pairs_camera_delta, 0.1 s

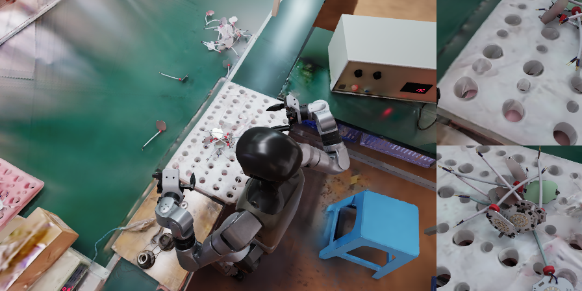R 186 -94 956, -94 14 32, 5 -85 52, 82. L -126 93 872, 10 -55 83, 100 4 -9, 82. Camera 983, 0 -52 -86

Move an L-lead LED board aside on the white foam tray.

R: position x=+3 y=-1 z=-6 rotation rx=-0.2 ry=-0.4 rz=-0.5 | L: position x=+19 y=-19 z=+9 rotation rx=-0.1 ry=+2.5 rz=+4.6
